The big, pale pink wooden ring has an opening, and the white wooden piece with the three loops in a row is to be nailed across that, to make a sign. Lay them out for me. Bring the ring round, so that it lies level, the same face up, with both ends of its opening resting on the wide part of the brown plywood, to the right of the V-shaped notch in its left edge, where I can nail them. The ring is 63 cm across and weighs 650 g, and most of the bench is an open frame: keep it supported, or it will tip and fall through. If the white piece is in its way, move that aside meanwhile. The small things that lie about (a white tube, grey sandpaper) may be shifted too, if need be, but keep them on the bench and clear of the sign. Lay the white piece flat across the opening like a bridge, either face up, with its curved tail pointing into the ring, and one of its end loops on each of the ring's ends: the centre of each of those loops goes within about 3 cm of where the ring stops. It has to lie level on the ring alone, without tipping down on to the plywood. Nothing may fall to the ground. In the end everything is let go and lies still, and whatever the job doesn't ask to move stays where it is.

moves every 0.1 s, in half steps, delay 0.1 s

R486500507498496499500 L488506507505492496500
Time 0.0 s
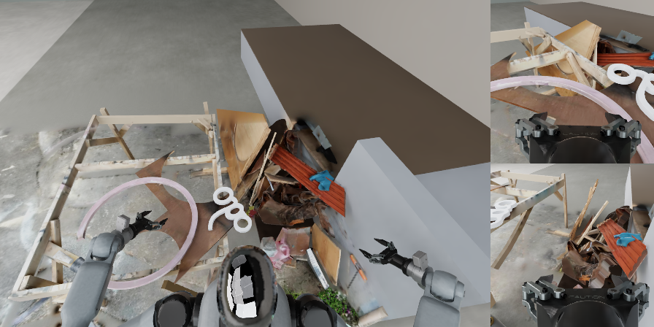C549 R648748346462559571588500547102e626716220 L402749381535557574591498458101e376708237

R474502514497490498500 L480512513508482491500
R444504530491478496493e530458527 L460530539512466482500
R423506541487470494493e541444544 L448538564516454472500e492500516
R409504548487466494492 L444542592508460469494e469484566
R409504548489466495495 L446538611500470471494
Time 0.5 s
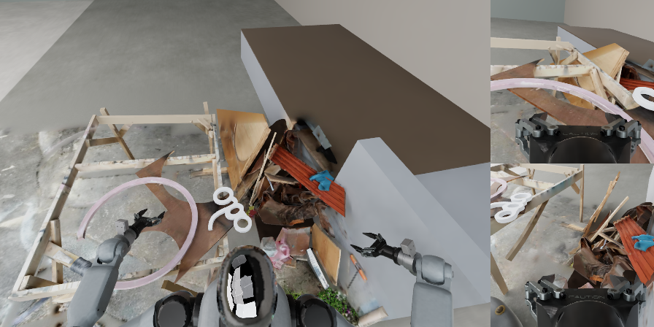C549 R636748353453564561579501561096e632709227 L393754392522544587598486483101e376709240

R406506548489466495494 L441516626495486478494
R405508546488468492495e538458577 L435510625492498483500
R407508544490468493494e533458581 L422500626489512498500
R405508546490468493495 L417508620485522512500
R408508545492470495494 L411512592473526530500
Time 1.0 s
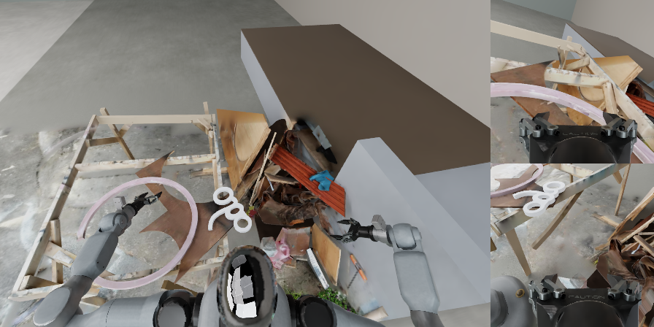C549 R612750365442571539559503581088e641700247 L382757423528546584595472484094e368697274

R408506545492470495495 L411518563461530544500
R409508543492470495494 L418504537459526552494
R408510545494472494495 L426498518460522557494
R411512544494474494494 L438492500464524558494
R409512543493474496495 L447490494464526558500
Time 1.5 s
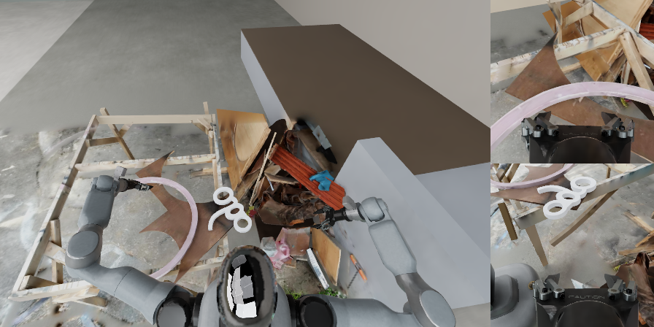C549 R588751376438576519536506593080e644695272 L365760434519581555593503463089e377681309

R408510542495474497494 L451488484466524559500
R410510542498474496495 L454484479469526561500
R410510542498476496494 L455486473470528560500e553440540
R408512542498478496495 L462492470469530558500e554442538
R408512542498478496494 L457494467469532561494
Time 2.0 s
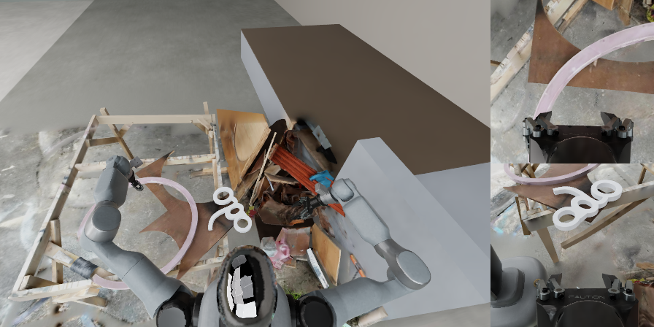C549 R565753386439579503514507599072e639691299 L353757429480594529570534438087e390667324

R408512542499478497495e450474599 L458498463470534560494
R409510541499478497494e445472595 L459504461472538558494
R414510544502480497495 L460506459473540556500
R409508543502482497494 L458512455472542553500
R408512542501482498495 L454514453473546552500e526468500
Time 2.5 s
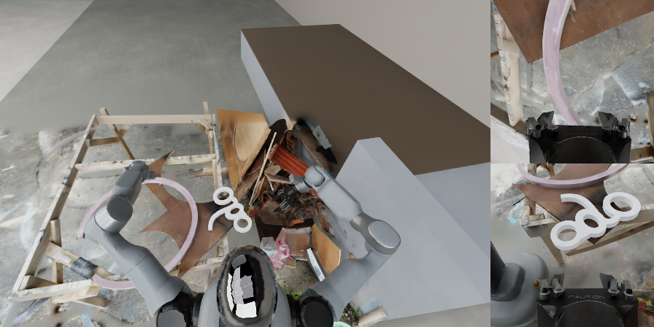C549 R541756396442581491495507600064e626686323 L340756421440577522523542412080e398657327

R404510540503482499494 L452518452472550546500e519470496
R407510540504484498495e420486572 L450520448470552545500
R407508540504484498494e413482567 L446520448472554539494
R409508543505484496495 L445520445471556533494
R409508543506486499494 L441516444468558527494
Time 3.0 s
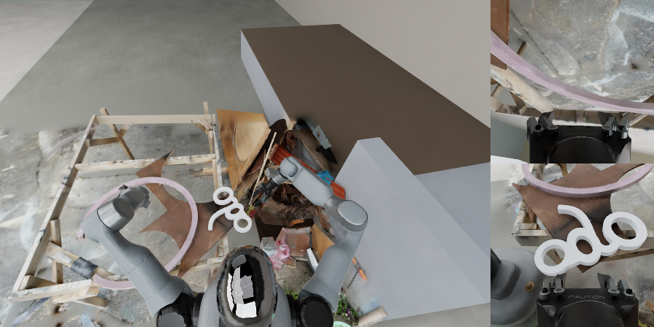C549 R516758405445582484479504598056e605684342 L325757411426555540464519409077e401651324

R407512540506486499495 L439518443466560523500
R409524536504488498494 L434512444465560517500
R409530536505490496495 L435514443461558512500
R423534531504492498494e406510530 L432510446458554513500
R433532525504494498495e414510522 L430512449457554515500
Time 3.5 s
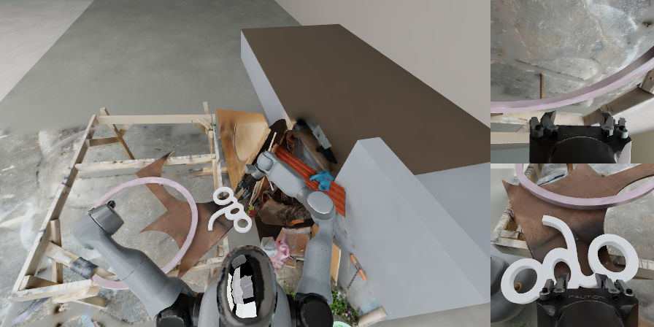C549 R492763414449584481467501594048e582687354 L311761399446560559420485442073e397649319

R461526522504498498494 L431516448455554514494
R475518517503498499495 L429518444453552513494
R493510510 L440514453459546511494
R498506503 L449510462465540510500
L466506475476528508500
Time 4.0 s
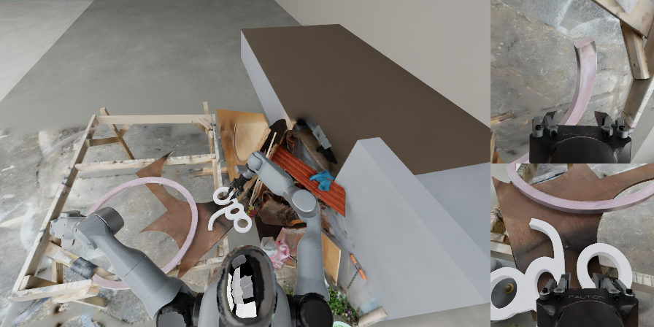C549 R484767417450584482464499593041e570689357 L297767386467579552407464495067e393657322

L475500486484518506500
L489500495493508503500
L494498498
hold
hold
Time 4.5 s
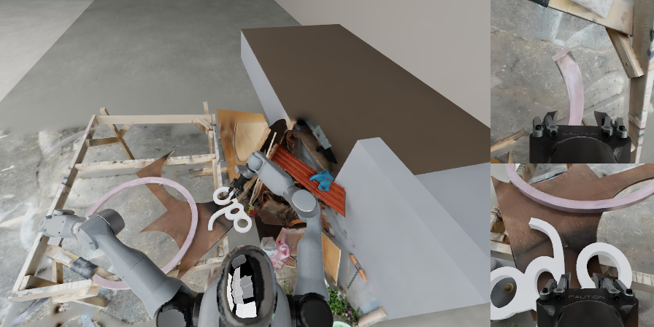C549 R484767417450585482465499593041e569689357 L293767384470583547408461509066e391664323

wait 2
R491514496 L493516510
R483528493 L488532518
R476538489 L480556530
R472540489 L474566543
R475534491 L474568547
R481528492 L474560547
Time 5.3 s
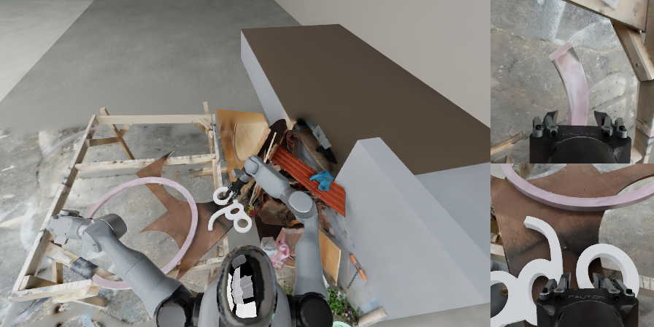C549 R479774415450585482464499593041e567692357 L289780390470583547408462509066e387676325

R489518498 L479540536502502501489
R491514499 L485522526502502501489
R496506499500502500460 L493506514500500500460
R499502502500502500460 L498502506500500500460
R502500501500500500471 L499498502500500500460
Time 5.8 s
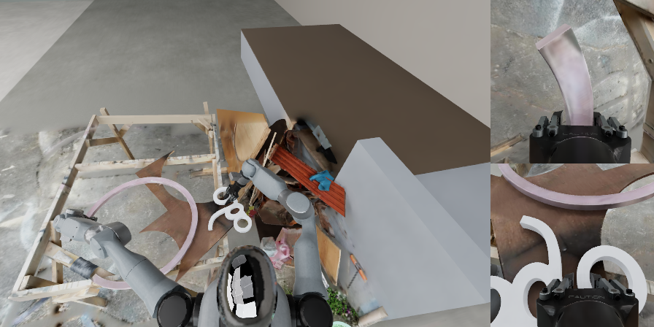C549 R476778415450585482465499593027e566694358 L286789396470583547408462509043e385692325

R500500500500500500479 L500500500500500500462
R500500500500500500479 L500500500500500500462
R500500500500500500479 L500500500500500500462
R500490500
R500480500
R500454500
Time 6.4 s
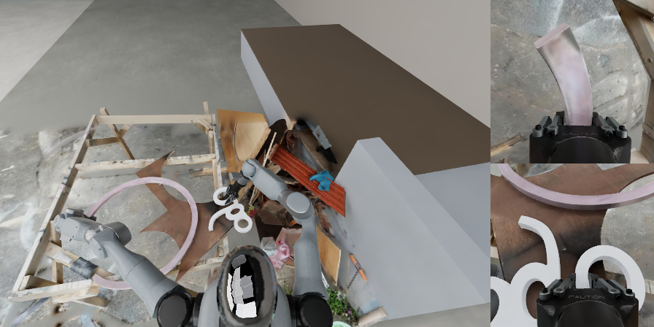C549 R477778415450585482464499593023e566694358 L286789396470583547408461509039e385692325

R498434503
R495420504
R496422502
R496438502
R496454502
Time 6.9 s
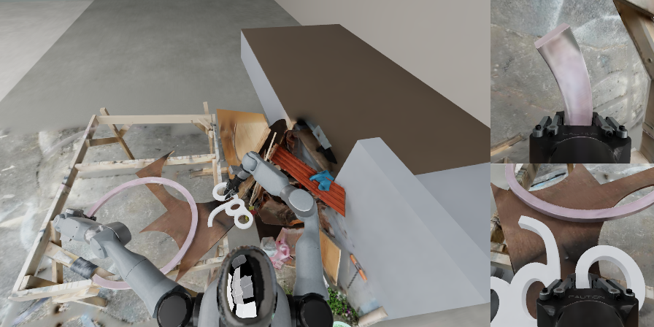C549 R477764415450585482464499593023e567687357 L286789396470583547408461509039e385692325

R496476499
R496486499
R497492501
R497492501
R497492501
R497492501
R497494501
